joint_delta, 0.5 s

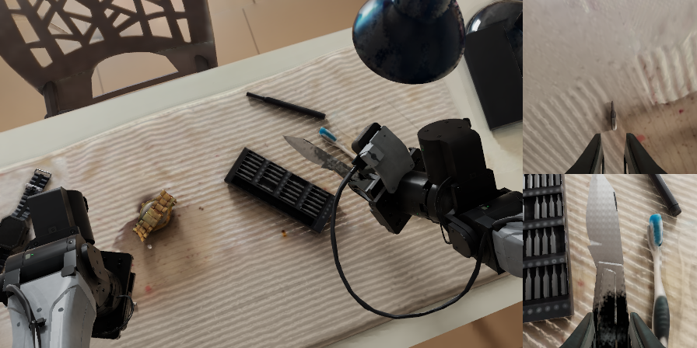R joints 4 87 34 2 -19 -20, 344 -152 51, 57 37 -73, 52 -85 -2, 24. L joints -1 101 65 -54 0 -65, 304 224 49, 0 -1 -100, 90 -43 1, 16. Camera 159 71 824, 30 -11 -95, -35 -94 0

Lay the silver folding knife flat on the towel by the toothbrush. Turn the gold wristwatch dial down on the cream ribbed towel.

R523560503556539519489 L500500500500500500499
